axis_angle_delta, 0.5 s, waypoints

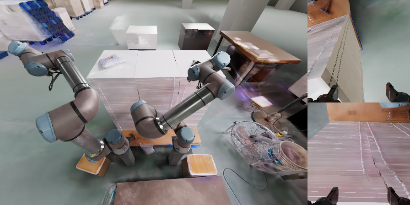R 317 -337 63, 55 3 -83, -4 100 1, 88. L 406 626 80, 54 -19 -82, 30 95 -3, 88. Camera -340 -4 567, 66 -2 -75, -2 -100 1

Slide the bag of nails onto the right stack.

right position: 3.0 -0.2 3.1; rotation: 0.13 -0.87 0.48 2.9
left position: 2.9 -2.2 2.1; rotation: -0.16 -0.26 -0.95 11.2
